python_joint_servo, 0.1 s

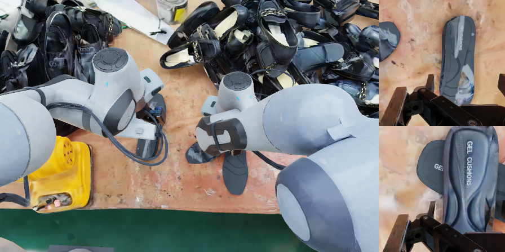R joints 28 18 -6 -139 4 152 -92, 430 -133 11, -8 -5 -100, -93 -36 9, 88. L joints -26 -5 5 -147 -2 146 -16, 427 138 138, 4 -4 -100, 6 100 -4, 87. Camera 69 -18 952, 40 2 -92, 4 -100 0
right.servo_j([0.493, 0.313, -0.103, -2.430, 0.062, 2.648, -1.600])
right.gripper.move(0.088)
left.servo_j([-0.456, -0.079, 0.091, -2.560, -0.030, 2.541, -0.274])
left.gripper.move(0.087)

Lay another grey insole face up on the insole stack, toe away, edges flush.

right.servo_j([0.484, 0.314, -0.093, -2.434, 0.083, 2.657, -1.618])
left.gripper.move(0.088)
